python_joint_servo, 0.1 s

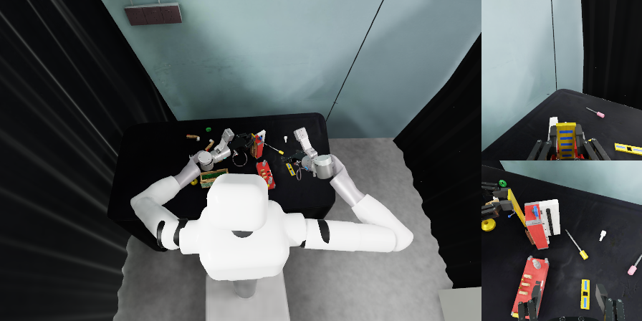R joints -12 77 10 -130 91 46 -17, 416 -229 223, 62 31 -72, 45 -89 0, 72. L joints -49 36 69 -91 -52 -3 -9, 524 -49 209, 56 -82 -9, -83 -56 0, 25. Camera -193 4 1278, 48 0 -88, 0 -100 0
right.servo_j([-0.215, 1.352, 0.167, -2.266, 1.590, 0.799, -0.303])
right.gripper.move(0.072)
left.servo_j([-0.854, 0.622, 1.213, -1.583, -0.916, -0.048, -0.150])
left.gripper.move(0.025)

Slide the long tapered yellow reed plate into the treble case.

left.servo_j([-0.848, 0.612, 1.219, -1.564, -0.907, -0.062, -0.148])
left.gripper.move(0.000)
